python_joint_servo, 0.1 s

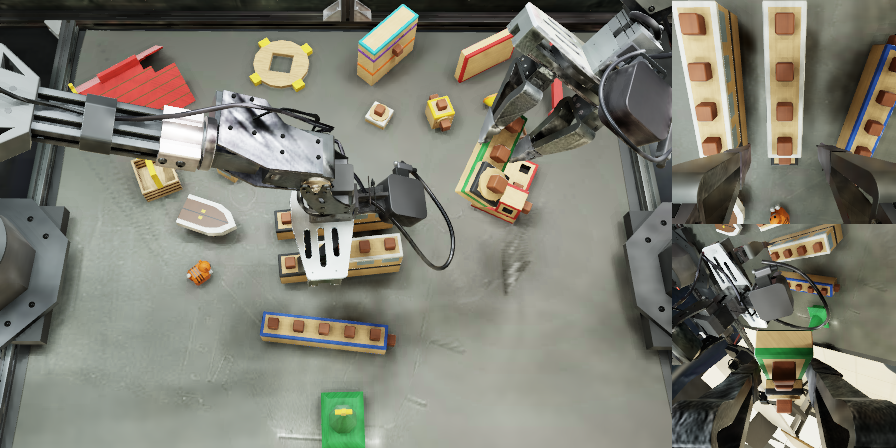R joints -26 -25 22 35 70 -111, 37 -141 307, -35 59 -73, -28 -81 -52, 31. L joints 1 20 2 2 69 -4, 16 38 91, 0 -1 -100, -99 -12 0, 50. Camera -267 12 839, 38 0 -92, 1 -100 0
right.servo_j([-0.456, -0.434, 0.383, 0.616, 1.227, -1.932])
right.gripper.move(0.031)
left.servo_j([0.009, 0.346, 0.034, 0.027, 1.201, -0.069])
left.gripper.move(0.050)

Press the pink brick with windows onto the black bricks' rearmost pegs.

right.gripper.move(0.000)
left.servo_j([0.090, 0.306, 0.015, 0.004, 1.273, -0.075])
left.gripper.move(0.054)
